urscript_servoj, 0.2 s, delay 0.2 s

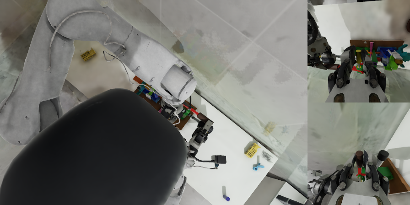R joints -125 -81 72 -130 -10 -1 -16, 350 -150 150, 100 5 -3, -3 -6 -100, 22. L joints -36 -78 34 -104 83 -45 27, 273 -17 150, -24 -17 -96, -3 98 -17, 14. Camera 156 -38 994, 14 12 -98, 65 -76 0
servoj([-2.1832, -1.4096, 1.2524, -2.2775, -0.1715, -0.0200, -0.2799]) # right
rq_move(207) # right
servoj([-0.6244, -1.3698, 0.5898, -1.8171, 1.4510, -0.7925, 0.4664]) # left
rq_move(225) # left

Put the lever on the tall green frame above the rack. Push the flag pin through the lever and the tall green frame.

servoj([-2.1807, -1.4134, 1.2658, -2.2595, -0.1308, -0.0457, -0.2677]) # right
rq_move(255) # right
servoj([-0.6773, -1.4167, 0.6586, -1.7728, 1.4358, -0.7248, 0.5393]) # left
rq_move(255) # left
